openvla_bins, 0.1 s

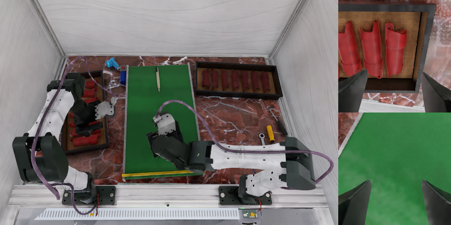R -30 94 855, -42 -42 80, 88 -41 25, 63. L -320 57 922, 21 49 84, 19 83 -53, 64. Camera 952, 1 -51 -86

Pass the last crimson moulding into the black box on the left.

128 128 128 128 128 128 183 128 128 128 128 128 128 184
